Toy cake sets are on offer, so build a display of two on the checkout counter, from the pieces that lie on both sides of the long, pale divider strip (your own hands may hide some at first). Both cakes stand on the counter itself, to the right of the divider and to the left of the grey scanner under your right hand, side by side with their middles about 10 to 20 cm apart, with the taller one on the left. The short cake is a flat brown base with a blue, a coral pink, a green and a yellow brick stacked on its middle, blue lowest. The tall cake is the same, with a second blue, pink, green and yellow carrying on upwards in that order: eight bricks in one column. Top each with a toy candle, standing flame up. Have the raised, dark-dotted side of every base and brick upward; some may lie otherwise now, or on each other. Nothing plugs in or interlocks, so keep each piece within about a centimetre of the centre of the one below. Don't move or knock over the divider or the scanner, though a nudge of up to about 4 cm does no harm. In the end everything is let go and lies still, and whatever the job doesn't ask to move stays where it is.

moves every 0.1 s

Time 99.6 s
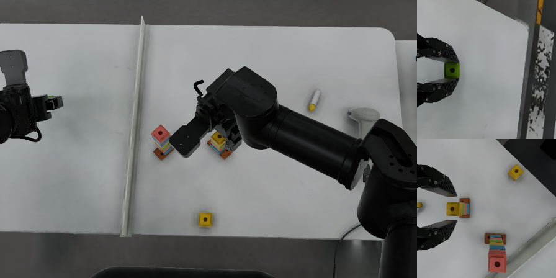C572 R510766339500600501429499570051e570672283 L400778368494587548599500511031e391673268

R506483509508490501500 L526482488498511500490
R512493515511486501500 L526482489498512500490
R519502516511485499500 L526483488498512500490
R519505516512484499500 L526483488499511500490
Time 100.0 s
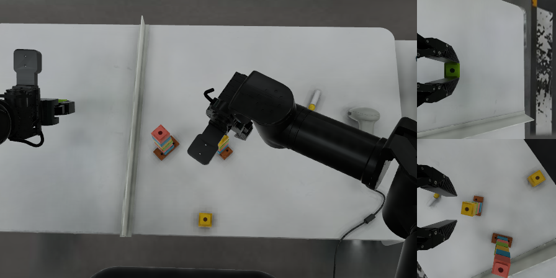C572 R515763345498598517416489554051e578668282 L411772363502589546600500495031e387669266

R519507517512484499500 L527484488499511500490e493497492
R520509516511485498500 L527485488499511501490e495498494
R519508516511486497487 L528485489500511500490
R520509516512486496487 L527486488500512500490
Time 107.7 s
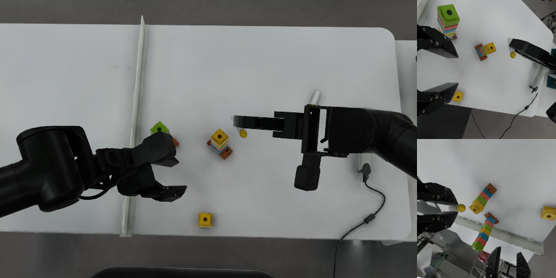C572 R519756345430565530430430487013e602660270 L487760313555582515529498404055e386670265

R501497502466531514490e499514493 L514516470500512497500
R501501501462535515490 L514516469500512497500
R502503500465531513490 L512516472501511497500
R501504499479519508490 L508511481500507498500
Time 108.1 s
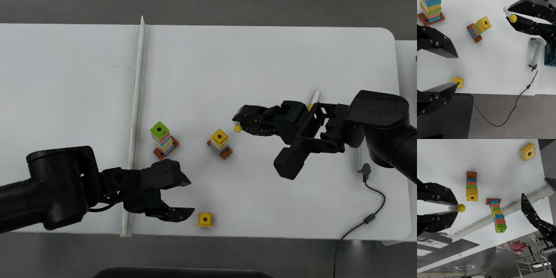C572 R519755346429564530455426550013e602665267 L492765302560580507513498401055e387672263

R502503500478520508490 L506511485500505498500
R501502498471526511490 L507510488501506498500
R502502498477521509490 L505510486500505499500
R501503497479518508490 L504508491500504499500
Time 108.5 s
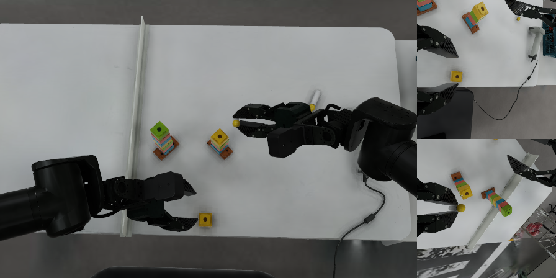C572 R519755346429564531487446583013e603667264 L494769297562578503506499400055e387674262

R501502499479519508490 L503507492500504499500
R501501498481516506490 L502507493500503499500
R500501497483514506490 L503506493500503499500
R500500500491508504490e501505495 L501504496
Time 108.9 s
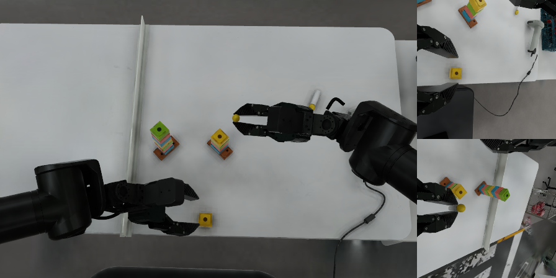C572 R519755346429564531512468594013e604668262 L495771295563577501502500400055e388675262

R501502498486512505490e501506494 L501504496
R501502499477521508490 L502505496501502499500
R499500498474522510490 L503506494501503499500
R500499499486512506490 L500505495
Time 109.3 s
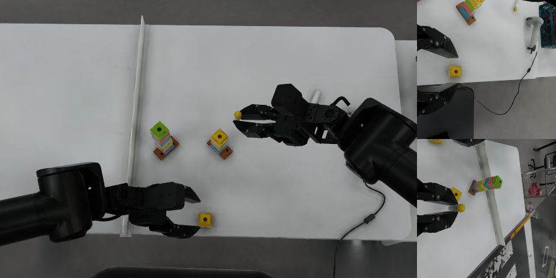C572 R520755346430564530538498592013e604670261 L496773294564577500499501400055e388676262

R500500500497503501490 L500502498
hold
hold
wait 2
R495502496 L502504499
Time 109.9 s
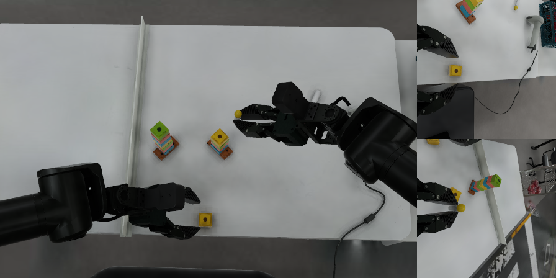C572 R520756346430564531540500592013e604670261 L496773294564577500499500400055e389676262

R491503493 L504508499500502500500
R487504490 L507515499499503500500
R485506488 L508520499499503500500
R486507488 L508521499500503500500
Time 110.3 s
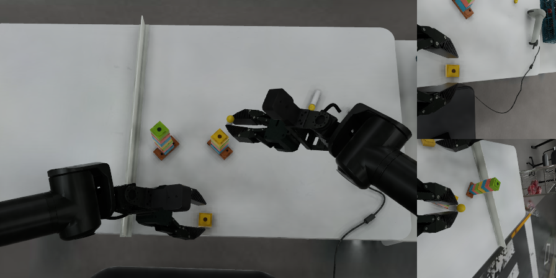C572 R515757343430564531540499592013e603671260 L500779293565576497495500400055e393679264

R487508489 L507519498
R490508491 L505515499
R492508492 L504513499
R495508495 L503510500
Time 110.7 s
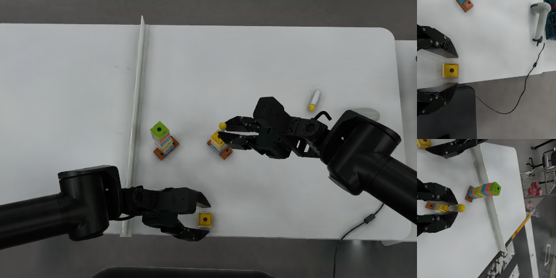C572 R511760340430564531540500592013e602673260 L502785293564576496494500400055e397683265

R496508496 L502507499
R498507498 L501503500500500500464
R499506499 L500501500500500500464
R500504500 L500500500500500500471
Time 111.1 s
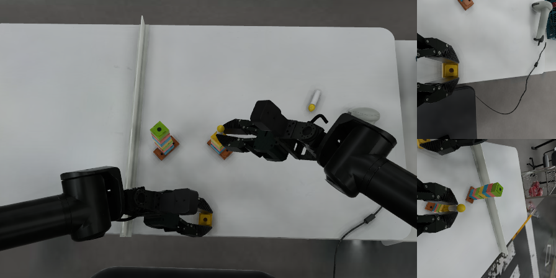C572 R510762340430564531540500592013e601674260 L502786293564576496494500400031e398683265

L500500500500500500487
R500501499500500500528 L499497501500500500488
R500501499500500500528 L498493501500500500488
R500500499500500500523 L495486504
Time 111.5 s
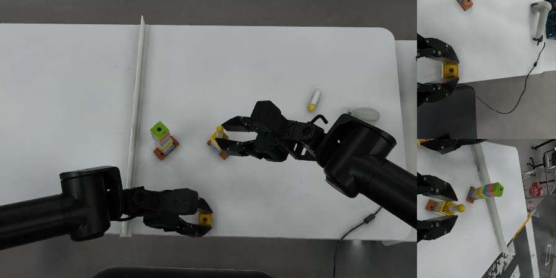C572 R510762339430564531540500592034e601674260 L502785293564576495493500400031e397682265

R500500499500500500510 L493482506
R503496499 L491478512500495501490
R506492498 L489477514500490502490
R511486497499502499500 L488475517501489502490
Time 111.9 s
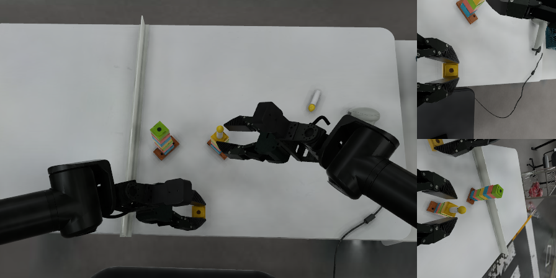C572 R511761338430565530540501592040e603673259 L498777297563578501503499400031e392678264

R514480497499504499500 L488475516500489501490
R519482502498510497500 L487476518500489501490e488494491
R522488505496516495500 L486477519501489501490e489495491
R522495509496517496500 L487478518501488500490
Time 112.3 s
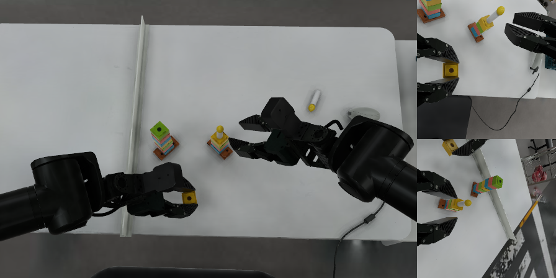C572 R519756339439569539556502583040e608668256 L492768304560579511519499402031e387675261

R522501512497516496500 L486479518500488501490
R524507512497517496500 L486480518500488501490
R523507512497517497500 L486479520501489500490
R524508513497518497500 L485480519501489500490
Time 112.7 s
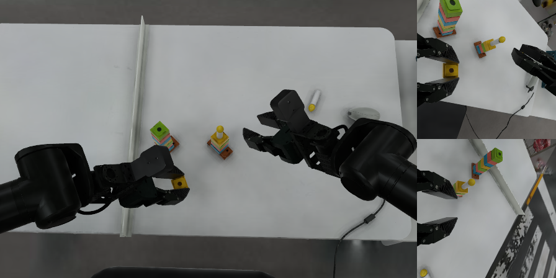C572 R530758344455574550575502566040e609669255 L487760311557580521536499407031e384672259

R523508514498518497500e496511495 L484480520501488500490
R521508513498517498500e495513495 L485480519501488500490
R522509512498518499500 L484480520501489500490
R523509513499519498500 L485481519502489499490
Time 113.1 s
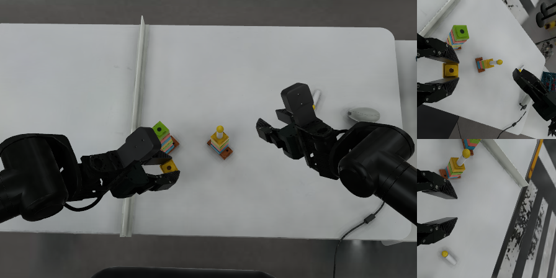C572 R540761350472577558590500543040e607673253 L481753319553579531551500414031e381670258

R522509513500518498500 L484481520502488499490
R520509513501518499500 L488485514501491499490
R522510513501518500500 L491488512501494499490
R521510512502518500500 L493492508500495499490
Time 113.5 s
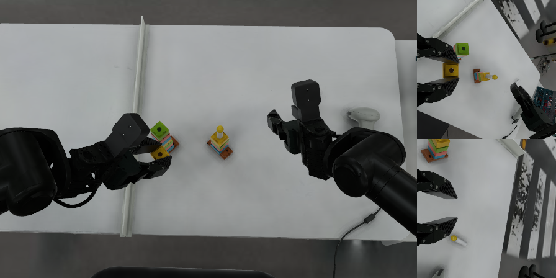C572 R550765355490576564598498517040e603678253 L477747325550578538561500421031e380668257

R523510513502518499500 L493493508501496500490
R521510512503518500500 L493494507501496500490
R522510513504518500500 L494494506500496500490
R522511511504518501500 L495493506500497499490
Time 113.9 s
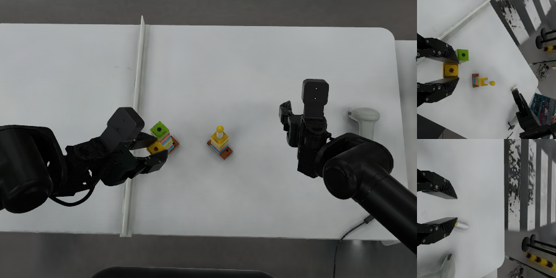C572 R560768360509572569600497491040e598683252 L475745327548578541565500424031e379667256

R521510512504517501500 L495494506501497500490
R513507507502510500500 L496496505
R510505506502508500500 L498497503500499500490
R513504508504510500500 L498497502500498499490
